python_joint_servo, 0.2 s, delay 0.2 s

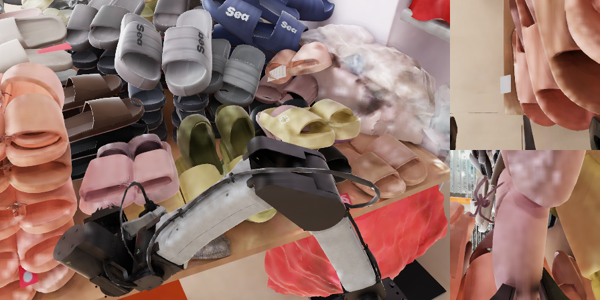R joints 73 117 75 8 71 114, 286 95 161, 98 -1 -19, -19 -14 -97, 15. L joints 13 78 98 -84 7 10, 277 357 302, 45 -1 -89, 3 -100 3, 98. Camera -255 59 729, 71 -27 -65, -35 -94 0
right.servo_j([1.278, 2.048, 1.309, 0.141, 1.233, 1.998])
right.gripper.move(0.015)
left.servo_j([0.235, 1.362, 1.713, -1.470, 0.116, 0.178])
left.gripper.move(0.098)

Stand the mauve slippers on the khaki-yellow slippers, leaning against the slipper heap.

right.servo_j([1.273, 2.050, 1.316, 0.122, 1.243, 1.996])
right.gripper.move(0.000)
